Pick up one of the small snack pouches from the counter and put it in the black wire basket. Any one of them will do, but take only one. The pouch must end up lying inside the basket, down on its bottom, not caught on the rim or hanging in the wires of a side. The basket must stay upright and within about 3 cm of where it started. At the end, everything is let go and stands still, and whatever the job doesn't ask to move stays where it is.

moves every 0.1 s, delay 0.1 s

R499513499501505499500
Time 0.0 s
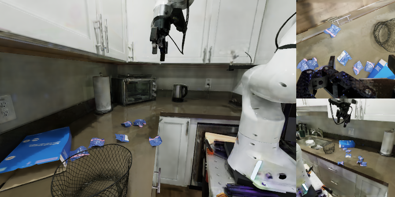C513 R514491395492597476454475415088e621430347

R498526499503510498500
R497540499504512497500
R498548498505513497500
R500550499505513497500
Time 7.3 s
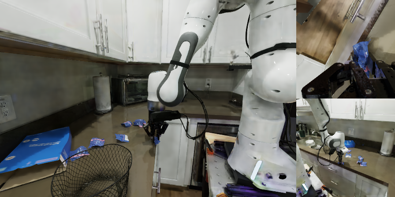C513 R514591391501600499406501466022e574434363

R499450500
R499463500501499503490
R501480499
R503492497
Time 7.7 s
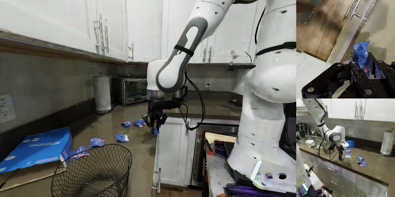C513 R513579392501600500406501467022e584430357

R504497497
R503497497
R501496498
R500496499
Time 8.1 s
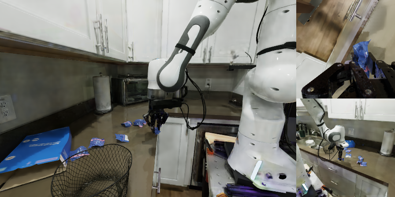C513 R514579391501600499406501466022e586430356

R499497500
R499498501
R499500502
R499501502
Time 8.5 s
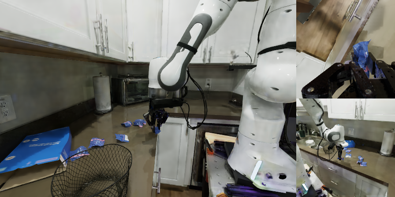C513 R514578390500600500406500466022e587429355

R499501501
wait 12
R495491493
R490480485
R481465472
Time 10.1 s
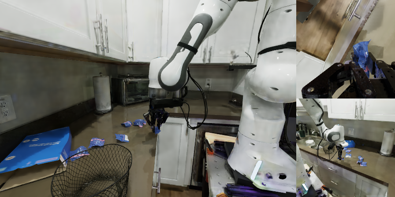C513 R513577390499600500406499465022e588429355

R475451460
R470444450
R469443445
R473451448
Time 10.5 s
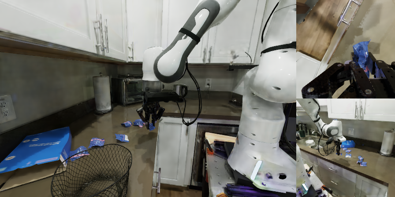C513 R505567380499600500407499464022e593429350

R477461453
R479468458
R486479472500502498490
R485482471500502497490
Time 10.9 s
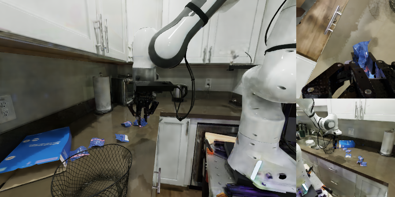C513 R497556367498600500407498463022e597428346

R484483469500502497490
R479482462500502497490
R483486469499502498490
R481489468499502498490
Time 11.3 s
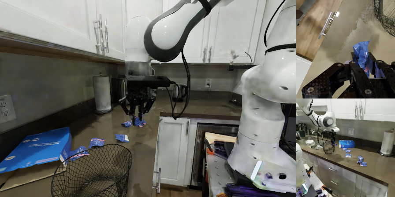C513 R491552358498600500407498463022e597428345

R479491467499503497490
R476491461499503497490
R481493468500502497490
R479496467500502497490
